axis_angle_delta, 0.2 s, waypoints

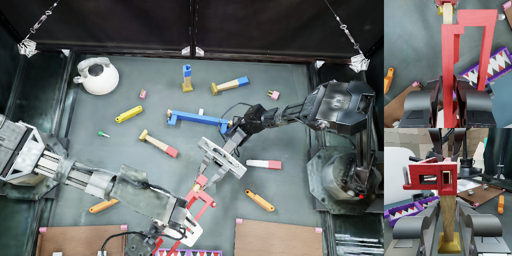R -49 -40 129, -81 58 1, 58 81 -1, 19. L -135 20 172, 0 0 -100, -59 -81 0, 14. Camera -184 -12 924, 35 0 -94, 4 -100 1

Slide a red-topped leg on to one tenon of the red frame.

right position: -0.6 0.7 0.2; rotation: 0.93 -0.25 0.25 0.4; gripper: 0.0
left position: 0.2 -0.1 0.1; rotation: -0.18 -0.46 0.87 0.5; gripper: 0.0
